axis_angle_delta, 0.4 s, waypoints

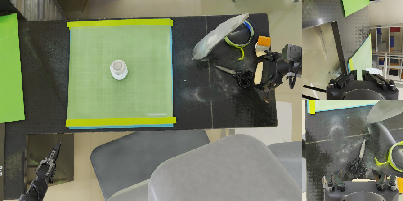R 257 -383 71, 18 33 -93, 88 -47 0, 78. L 275 262 60, 73 -60 -34, 26 -22 94, 15. Camera 120 19 1215, 15 -6 -99, -37 -93 0

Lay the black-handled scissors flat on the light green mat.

right position: -0.6 -1.6 -0.4; rotation: -0.85 0.49 0.20 2.1; gripper: 7.8
left position: 0.0 0.0 0.0; gripper: 1.5
